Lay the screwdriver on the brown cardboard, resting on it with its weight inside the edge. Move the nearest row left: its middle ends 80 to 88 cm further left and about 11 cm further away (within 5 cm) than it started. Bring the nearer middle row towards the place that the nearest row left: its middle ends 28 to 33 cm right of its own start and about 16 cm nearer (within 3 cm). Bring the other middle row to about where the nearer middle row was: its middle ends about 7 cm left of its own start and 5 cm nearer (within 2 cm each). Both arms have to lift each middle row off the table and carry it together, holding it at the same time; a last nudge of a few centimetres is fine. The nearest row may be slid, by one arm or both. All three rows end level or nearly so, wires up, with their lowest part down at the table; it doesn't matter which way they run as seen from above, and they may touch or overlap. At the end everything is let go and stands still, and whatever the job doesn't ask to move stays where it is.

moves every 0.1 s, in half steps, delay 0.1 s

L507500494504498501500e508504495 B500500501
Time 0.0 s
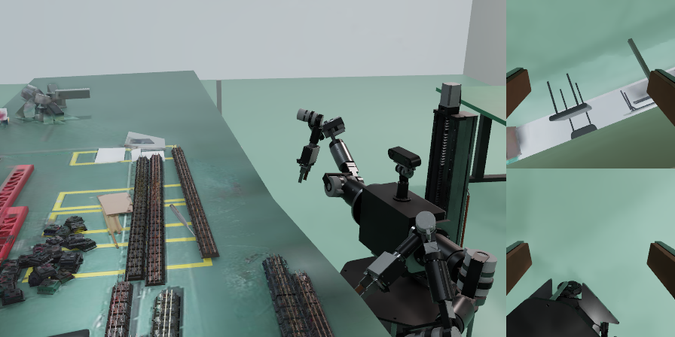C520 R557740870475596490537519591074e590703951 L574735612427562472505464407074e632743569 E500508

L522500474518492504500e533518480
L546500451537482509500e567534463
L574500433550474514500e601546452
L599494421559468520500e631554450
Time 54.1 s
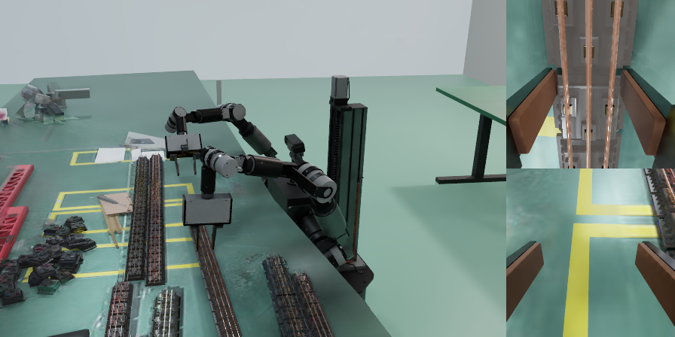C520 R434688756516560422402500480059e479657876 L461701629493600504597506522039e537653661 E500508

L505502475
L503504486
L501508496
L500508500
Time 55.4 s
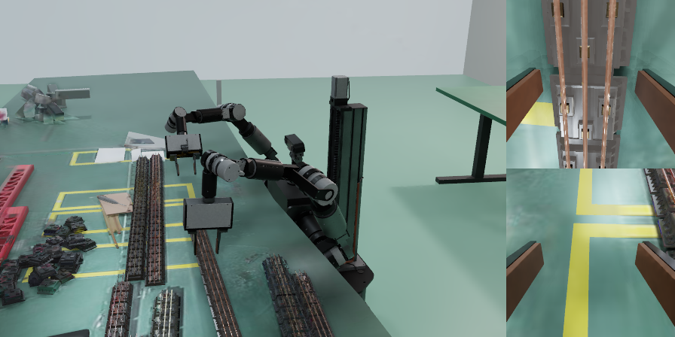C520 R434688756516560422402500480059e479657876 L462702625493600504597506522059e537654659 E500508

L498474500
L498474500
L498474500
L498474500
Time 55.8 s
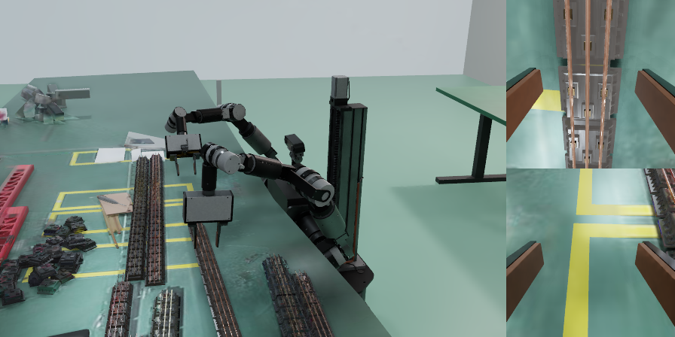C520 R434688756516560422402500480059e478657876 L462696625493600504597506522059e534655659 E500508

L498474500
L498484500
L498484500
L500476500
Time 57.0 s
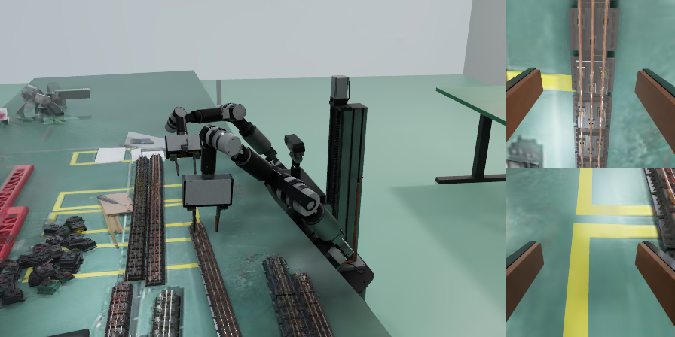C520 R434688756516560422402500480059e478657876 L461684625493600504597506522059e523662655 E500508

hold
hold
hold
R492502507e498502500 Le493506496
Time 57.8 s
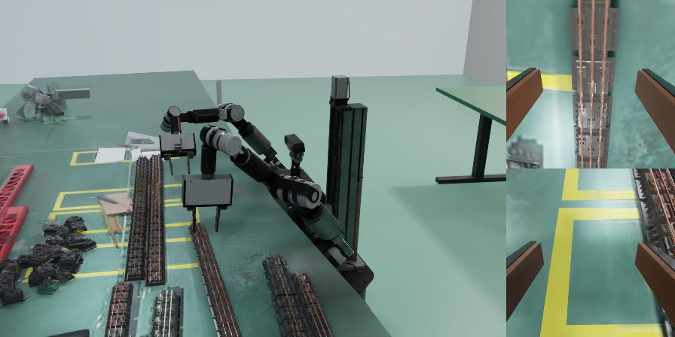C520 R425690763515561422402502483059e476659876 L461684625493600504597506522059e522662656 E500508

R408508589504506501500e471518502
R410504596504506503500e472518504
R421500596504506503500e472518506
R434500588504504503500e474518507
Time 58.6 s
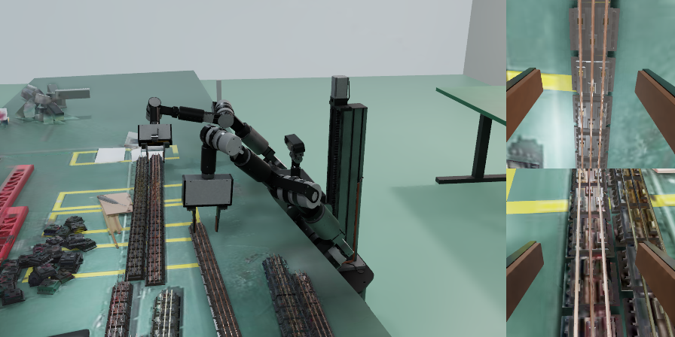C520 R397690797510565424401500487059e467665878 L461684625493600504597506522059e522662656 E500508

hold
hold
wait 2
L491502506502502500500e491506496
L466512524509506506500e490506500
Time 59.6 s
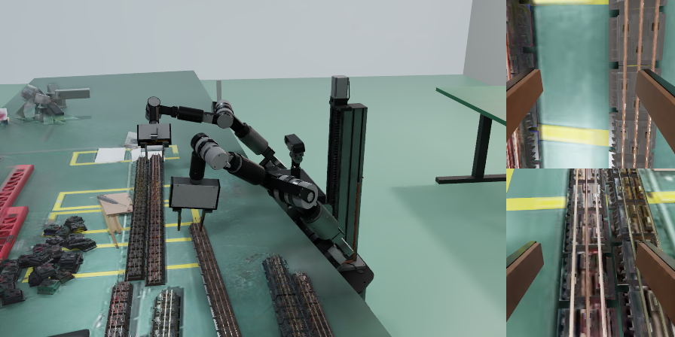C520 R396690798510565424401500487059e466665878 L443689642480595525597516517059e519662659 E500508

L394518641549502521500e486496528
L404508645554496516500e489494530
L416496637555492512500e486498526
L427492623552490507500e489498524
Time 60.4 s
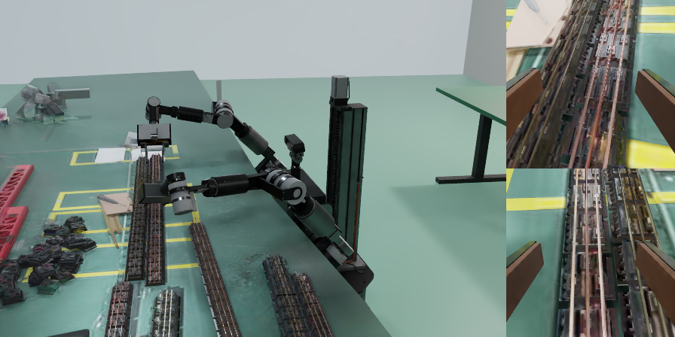C520 R396690798510565424401500487059e466665878 L412689688463558572592513537059e515661668 E500508

hold
hold
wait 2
R502512500502500500492 L502512502500500500493
R506524501504500501492 L503524503502500500493
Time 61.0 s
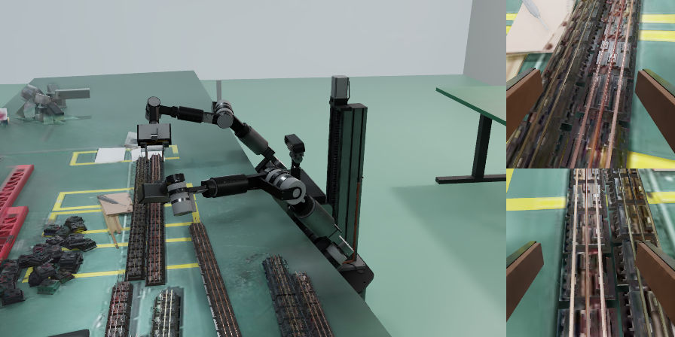C520 R396690798510565424401500487056e466665878 L412690689463557573592512537057e515661668 E500508

R506526501 L507526504
R504516501 L506516501
R502514500 L502512500
R500518500 L500518500
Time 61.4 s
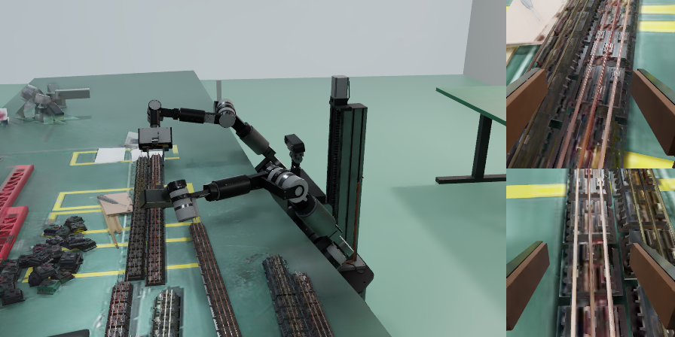C520 R397695798510566425401500487052e468664877 L413694689463556574592512537053e516660669 E500508

R500520500 L500520500
R500520500 L500522500
R502520500 L500522500
R502520500 L500520500
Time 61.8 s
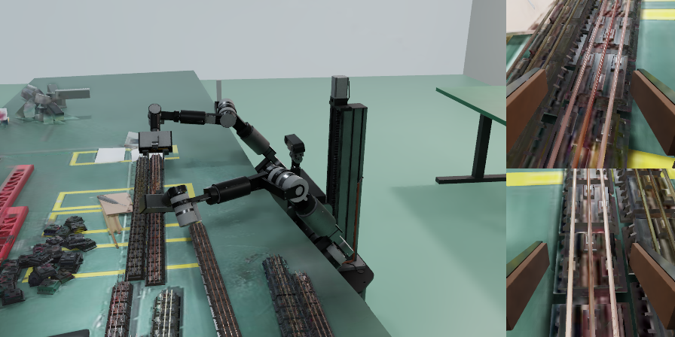C520 R397699798510566425401500487052e470663876 L413698689463556574592512537053e517660669 E500508

R500512498500500502460 L500510500500498498460
R500504498500500502460e498496508 L500502500500498498460
R502500500500498500462e496498509 L500500500500498498460
R502498500500498500462 L500500500500498498460
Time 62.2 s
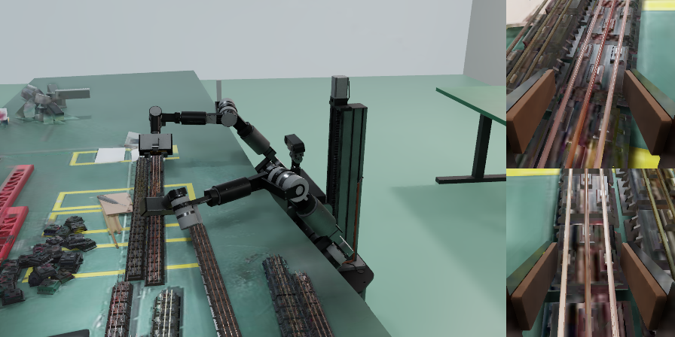C520 R397701798509566425401499487039e470663877 L413700689463557574592512537043e517660669 E500508

R500500498500500500462 L500500500500498498460
R502494498 L502494500
R504488501 L504488501
R509482506 L507482506
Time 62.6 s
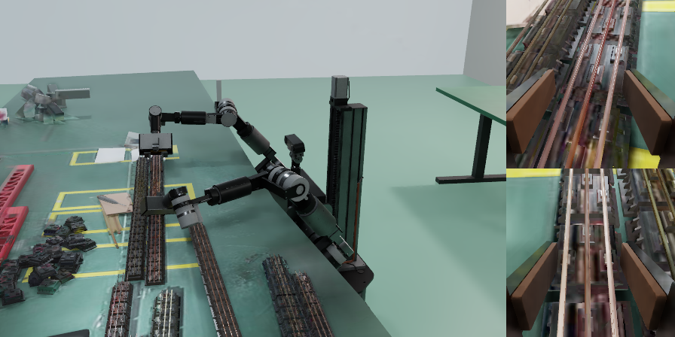C520 R397700799509566425401499487039e471662877 L413699689463557573592512537043e518659670 E500508

R512478511 L510478510
R509484508 L506484509
R508486510 L506486511
R511484515 L511484517
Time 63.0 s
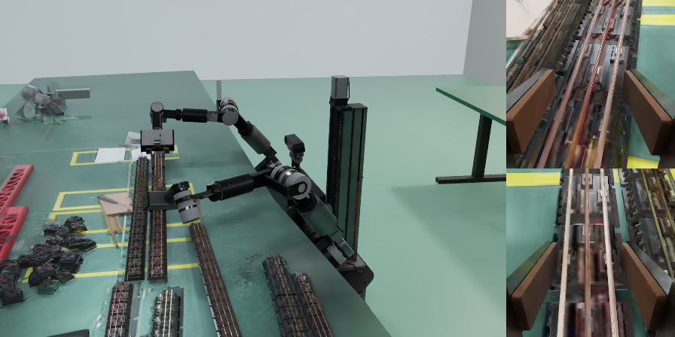C520 R399697800509566426401499487039e472661878 L415696691463557573592512537043e519658671 E500508

R513482517 L512482519
R512482519 L510482519
R510482519 L510482519
R513482517 L510482519
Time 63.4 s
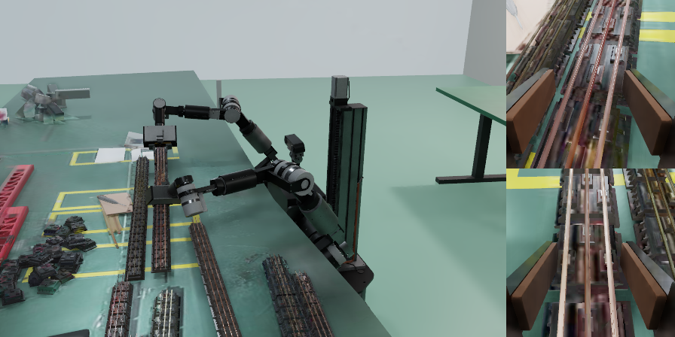C520 R401693804509566426401499487039e474659880 L417692695463557573592512537043e522656674 E500508

R511484515 L511484517
R507490508e503494515 L506492509
Re500496510
hold
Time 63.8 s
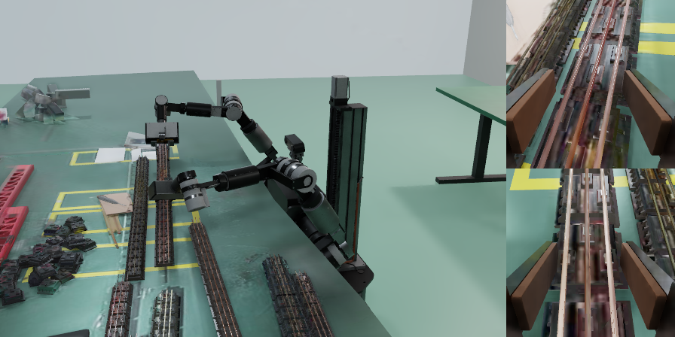C520 R403691807509566426401499487039e476657883 L419690697463557573592512537043e524654675 E500508

hold
hold
R506500509 L504500511
R512500521 L510500521
R513498523498500500490 L511498525
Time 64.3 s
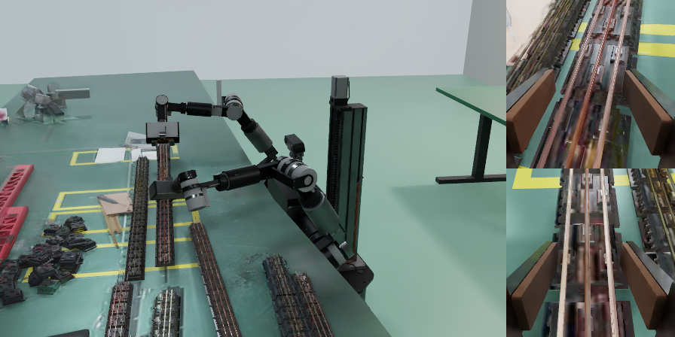C520 R404691808509566426401499487039e477656884 L420690699463557573592512538043e525654676 E500508

R513498523 L511498525
R513498523 L513498525
R511500523498500498490 L511498523
R511500523 L510498522
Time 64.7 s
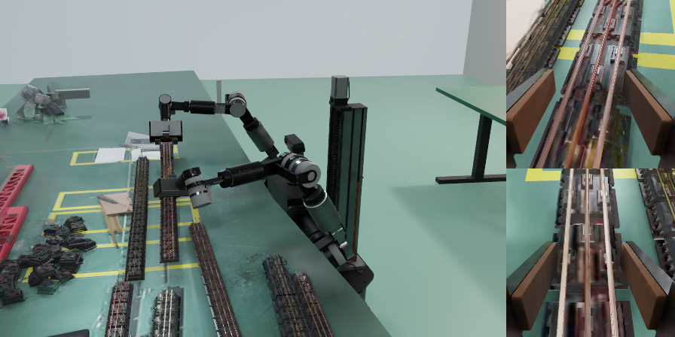C520 R407691813510565425401499487039e481654887 L422690704463557573592512538043e528652680 E500508

R511498523 L509498524
R511498525 L509500526
R511500525 L509500526500502500490
R511500525 L511498527
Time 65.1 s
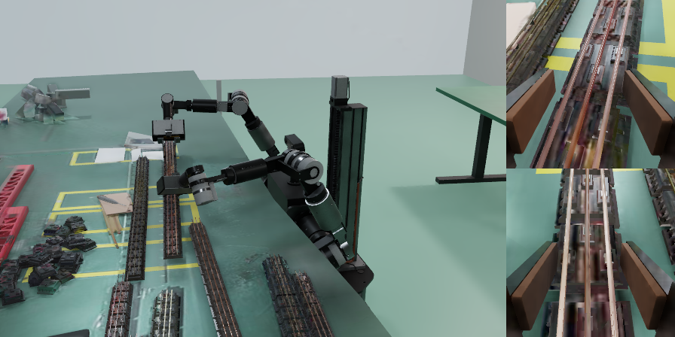C520 R409691819510565425401500487039e484652890 L424690710463557573592511538043e531650684 E500508

R509498524 L509500524
R509498524 L509500526
R509500526 L506498528
R507500526 L507498526
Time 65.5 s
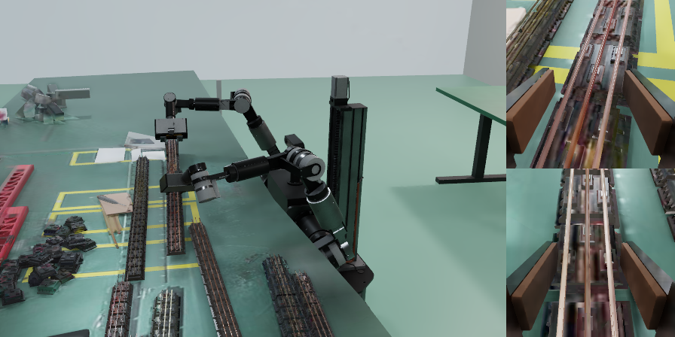C520 R411691825510565425401500487039e487650893 L426690716463557573592511538043e534649687 E500508

R509500526 L506500528
R509500526500502502490 L506500528
R507498526 L507498526
R505498515 L505498515
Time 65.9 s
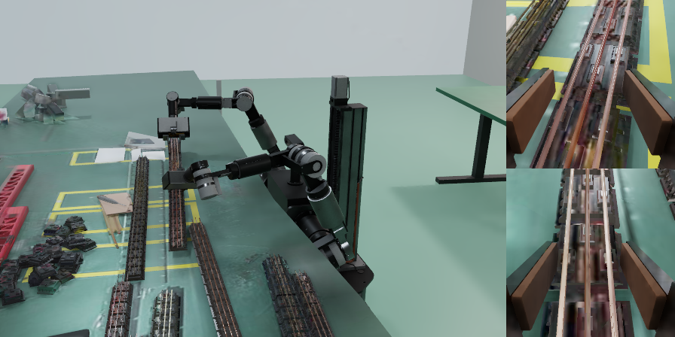C520 R413691830509565425401499487039e489649896 L427690721463557573592512537043e535648690 E500508

R503500515 L504500517
R503500523 L505500526
R504500528 L504500529
R505500526 L504500528
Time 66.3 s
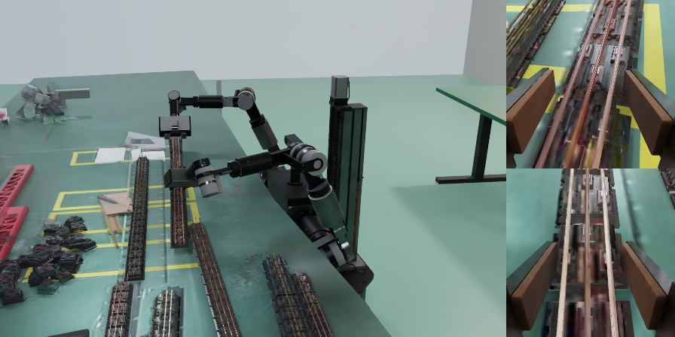C520 R414691835509565425401499487039e490648898 L428690725463557573592512537043e537647693 E500508

R505498526 L504498528
R504498528 L504498529
R502500519 L502500521
R502500519 L502500521
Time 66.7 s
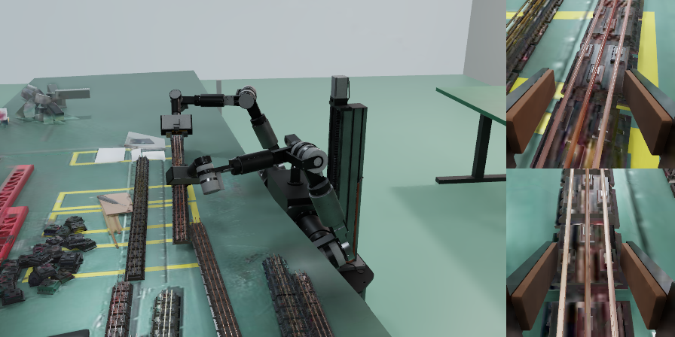C520 R415691840509565425401499488039e491648901 L429690731463557573592512537043e538647697 E500508

R503500525 L500500527502502500490
R502500527 L500498527
R500500527 L502500527
R500500527 L502500529
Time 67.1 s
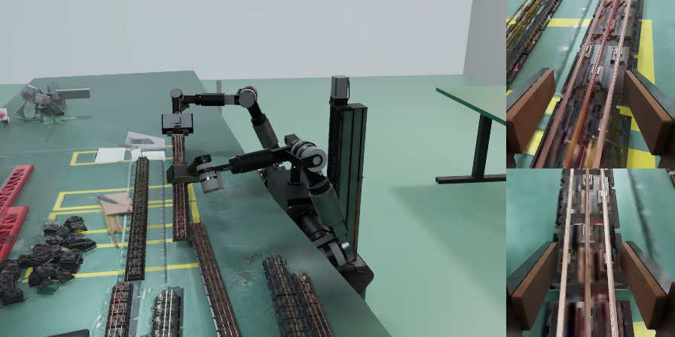C520 R415691846509565425401500488039e492647904 L429690736463556574592512537043e538647699 E500508

R502500527 L502500529
R501500523 L501500525
R501500523 L501498525
R501500525 L500498527
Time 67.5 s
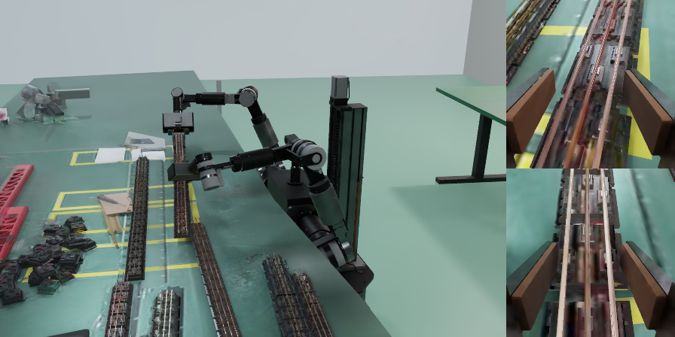C520 R415691851509565425401500488039e492647907 L429690741463556574592512537043e539647703 E500508

R498500526 L498500528
R498500528 L498500528
R500498527 L500500529
R500498527 L500500529
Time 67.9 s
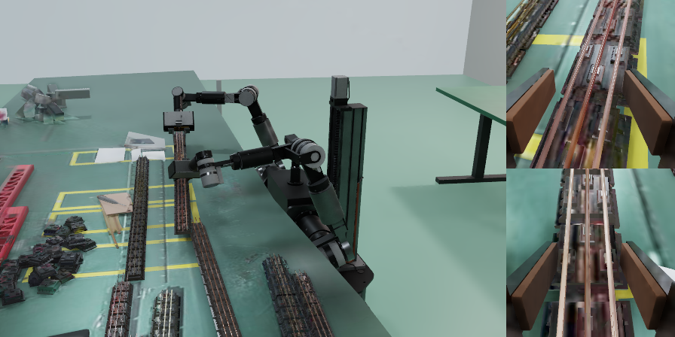C520 R415691857509565425401500488039e492647911 L429690747463556574592512537043e539647706 E500508

R500500527 L498498528
R499500516 L499498516
R499502514 L499502516
R499504522500502500490 L497504526
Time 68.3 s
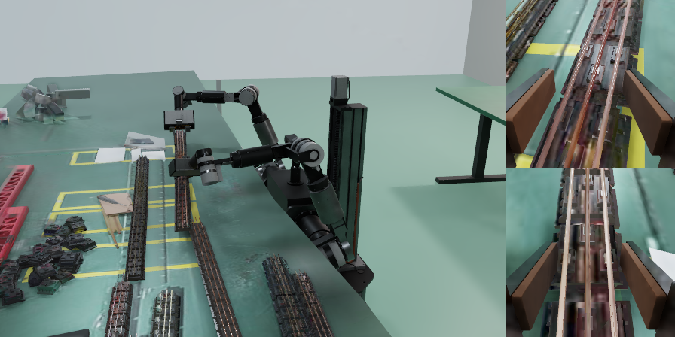C520 R415691862509565424401500488039e492647913 L428690752463556574592512537043e539648709 E500508

R497504526 L498504528
R497502526 L498502528
R496502528 L496502528e496502501
R497504526 L496504528e495500497
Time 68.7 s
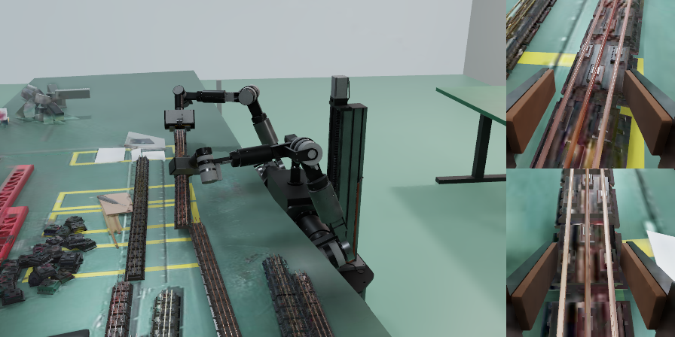C520 R414692868508565425401499489039e492648917 L428690758463557574592512536043e539648712 E500508

R498504526 L498504528
R498502520 L497502522
R496506520 L495504522
R497510524 L497508526500502498490
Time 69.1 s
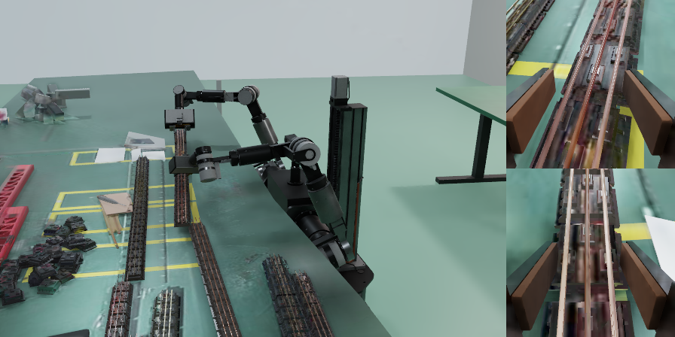C520 R414693873508565424401500489039e491648919 L427691763463556574592512536043e538648712 E500508

R497510524 L496510528
R495508523 L495510525e495500497
R496506518 L498506518e498498489
R497506516 L498506518
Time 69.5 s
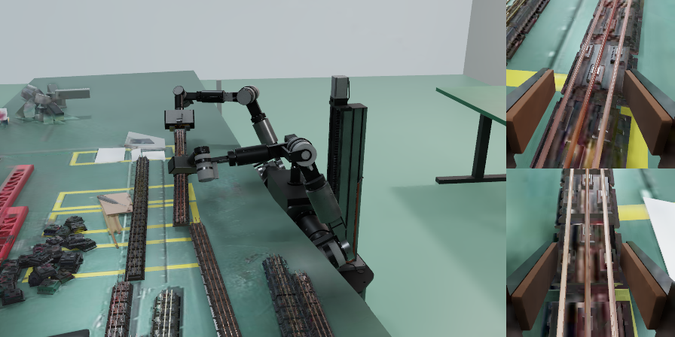C520 R413695878508565425401500489039e490649922 L426693768464557574593512536043e537649714 E500508

R495510522 L497508524
R495510523 L497510526
R497510526 L494510527
R496506518 L496506518e496500491
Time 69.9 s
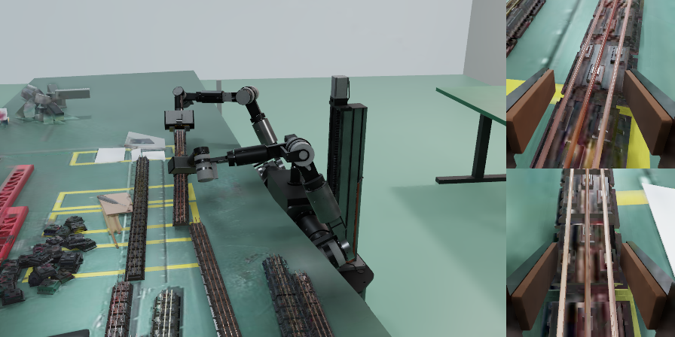C520 R412696882508565424401500489039e489650925 L425695773464557574593512536043e536649715 E500508

R499512504 L501512506e498496479
R500520498 L502518502
R500518500 L502516502
R500512500 L502512502
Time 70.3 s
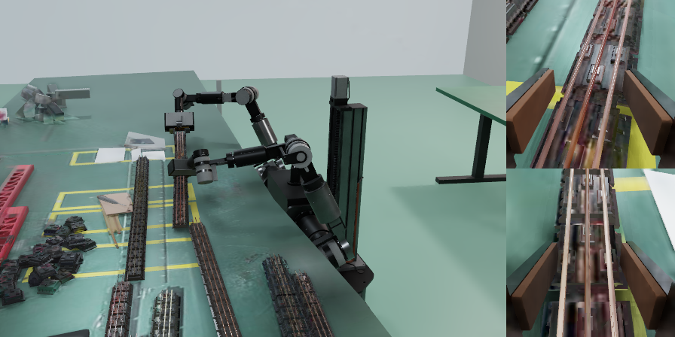C520 R412699884508565424401500489039e489650926 L425698774464557574593512536043e535649713 E500508

R500508500 L502508502
R500506500 L500504502e497498483
R500502500500500500526 L500502502500500500522e497498483
R500500498500500500526 L502500500500500500522
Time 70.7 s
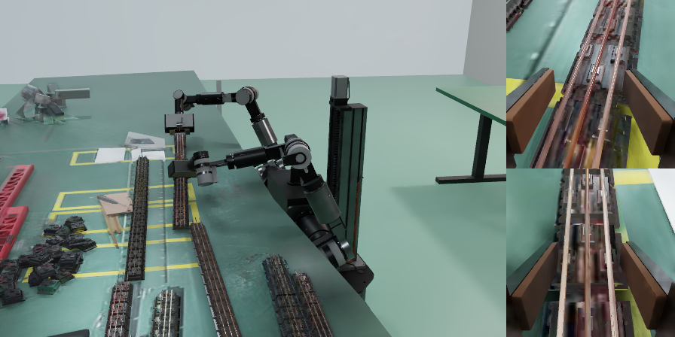C520 R412701884508565424401500489042e488650926 L425699774464557574593511536045e535649712 E500508

R500500498500500500520 L502500500500502502516
hold
hold
hold
